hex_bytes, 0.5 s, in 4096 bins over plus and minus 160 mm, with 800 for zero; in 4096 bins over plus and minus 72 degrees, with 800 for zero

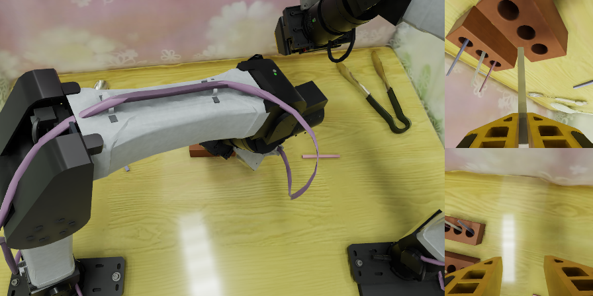R 136 410 406, -17 86 48, 96 4 27, 33. L -14 502 289, -39 77 50, -54 25 -80, 6. Camera 634, 2 90 43, 100 -2 0

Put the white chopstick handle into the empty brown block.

8078138047F9806805A4D85480F8647DE7E7822FFF
